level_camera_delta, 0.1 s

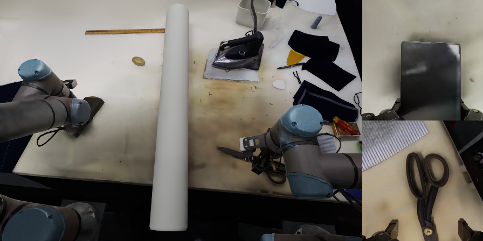R 248 713 184, 0 100 0, -54 0 -84, 87. L -463 761 386, -1 100 0, -89 0 46, 78. Camera 773, -4 90 42, 100 5 0

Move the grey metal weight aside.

R500500500500500500501 L501487499500500500460
